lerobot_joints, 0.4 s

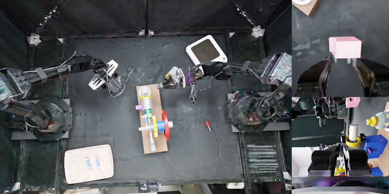R joints -37 9 46 -64 -64 -53, 100 -42 161, -31 94 -15, -1 -16 -99, 0. L joints 36 -1 37 -21 47 97, 152 172 78, -12 -26 -96, -70 71 -11, 31. Camera -158 24 1053, 23 -1 -97, -4 -100 0
{"right_j1.pos": -36.8, "right_j2.pos": 8.9, "right_j3.pos": 46.4, "right_j4.pos": -64.2, "right_j5.pos": -64.2, "right_j6.pos": -53.0, "right_grip.pos": 0, "left_j1.pos": 36.2, "left_j2.pos": -0.9, "left_j3.pos": 36.6, "left_j4.pos": -20.5, "left_j5.pos": 47.0, "left_j6.pos": 96.7, "left_grip.pos": 56}

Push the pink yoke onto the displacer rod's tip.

{"right_j1.pos": -39.5, "right_j2.pos": 13.7, "right_j3.pos": 37.6, "right_j4.pos": -75.2, "right_j5.pos": -71.2, "right_j6.pos": -43.9, "right_grip.pos": 0, "left_j1.pos": 34.4, "left_j2.pos": -6.0, "left_j3.pos": 31.0, "left_j4.pos": -18.3, "left_j5.pos": 49.0, "left_j6.pos": 93.3, "left_grip.pos": 0}
